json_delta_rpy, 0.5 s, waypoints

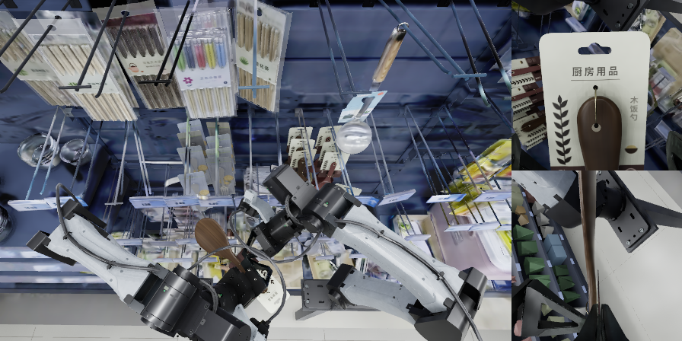R 59 18 1060, -33 69 -64, 54 -42 -73, 2. L -8 5 1053, 37 -57 -74, -46 57 -68, 95. Camera -102 -6 1707, 49 1 -87, 1 -100 -1

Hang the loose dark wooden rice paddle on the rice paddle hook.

{"right": {"position": {"x": -0.8, "y": -0.9, "z": -0.5}, "rotation": {"roll": -0.4, "pitch": 0.2, "yaw": -0.1}, "grip": 0.00}, "left": {"position": {"x": 4.5, "y": -16.1, "z": -18.5}, "rotation": {"roll": -0.6, "pitch": 1.0, "yaw": -1.5}, "grip": 0.97}}
